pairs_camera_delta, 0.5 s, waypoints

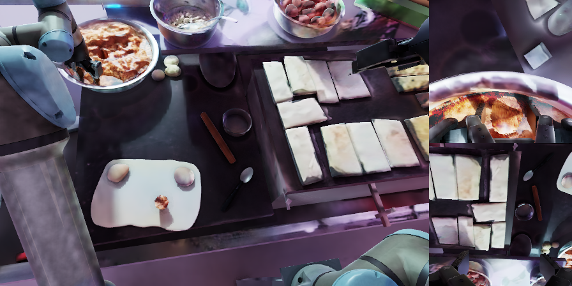R 287 -136 481, -15 0 99, -98 12 -15, 88. L -445 -232 960, -8 45 89, -95 -30 7, 56. Camera 1056, 8 -45 -89

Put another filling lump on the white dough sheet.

R: grip=+1 | L: position x=+0 y=+1 z=+2 rotation rx=+0.1 ry=-0.1 rz=+0.0 grip=-5
